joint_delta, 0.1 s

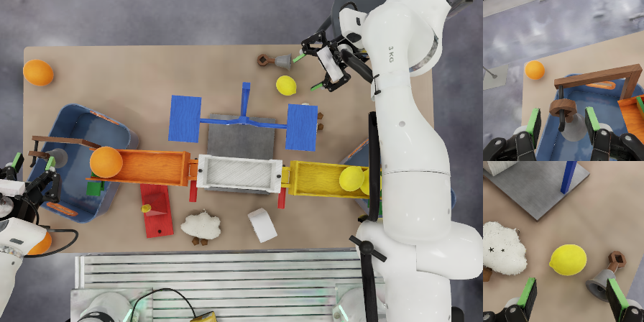R joints 17 61 -32 -46 66 80 -134, 721 -193 77, -25 63 -74, 81 55 20, 80. L joints 6 -33 13 -162 66 189 -35, 491 433 222, 83 2 -56, -11 -97 -20, 54. Camera 460 -8 931, 3 -2 -100, -1 -100 2

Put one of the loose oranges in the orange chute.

R519490499463499519486495 L382413601477491402542503
